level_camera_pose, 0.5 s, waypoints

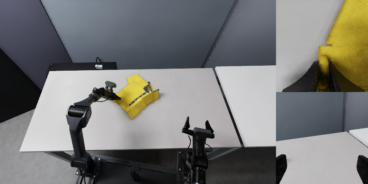R 323 803 322, 17 8 98, 98 8 -18, 100. L -185 996 599, 25 87 42, 93 -9 -37, 12. Camera 1013, 0 84 54, 100 1 0
R581701331517508598598508482100 L454749400525587542593491463012

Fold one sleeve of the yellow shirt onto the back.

R580701331517509598598508482096 L453749400525587543593491464000
